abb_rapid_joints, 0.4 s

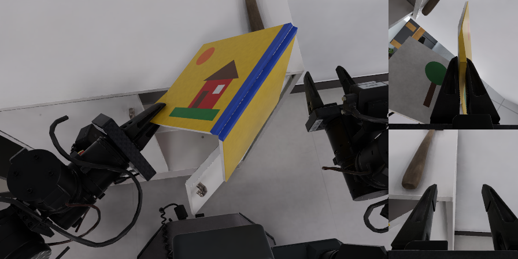R joints 49 78 -90 14 -46 -1, 323 -207 52, 99 6 -12, 6 -100 0, 49. L joints -52 83 -105 19 2 -125, 284 58 83, 64 -76 -8, 57 40 71, 5. Camera 105 30 544, 30 -4 -95, -13 -99 0
T_ROB_R: MoveAbsJ [48.6,77.5,-90.0,13.8,-45.8,-1.3], vmax, fine, tool0;
T_ROB_R: g_MoveTo 48.8;
T_ROB_L: MoveAbsJ [-52.0,83.3,-104.8,19.4,2.2,-124.6], vmax, fine, tool0;
T_ROB_L: g_MoveTo 5.3;

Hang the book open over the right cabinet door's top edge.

T_ROB_R: MoveAbsJ [39.6,68.9,-83.4,13.1,-36.2,-2.9], vmax, fine, tool0;
T_ROB_R: g_MoveTo 50.2;
T_ROB_L: MoveAbsJ [-57.1,80.8,-95.6,12.2,0.5,-128.5], vmax, fine, tool0;
T_ROB_L: g_MoveTo 0.0;
